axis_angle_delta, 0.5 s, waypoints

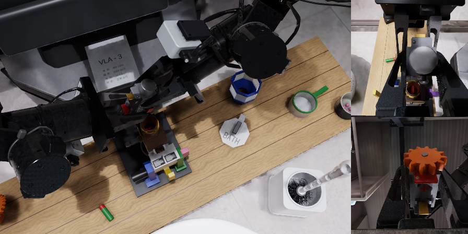R 214 9 416, -9 89 -45, -99 -11 -1, 29. L 212 32 445, 10 -93 -34, -99 -11 1, 29. Camera 427 4 912, -33 12 -94, 34 94 0

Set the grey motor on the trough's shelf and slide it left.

right position: 0.0 0.1 0.0; rotation: 0.19 0.51 0.84 0.4; gripper: 0.0
left position: 0.1 0.0 0.1; rotation: 0.44 0.03 0.90 0.9; gripper: 4.4
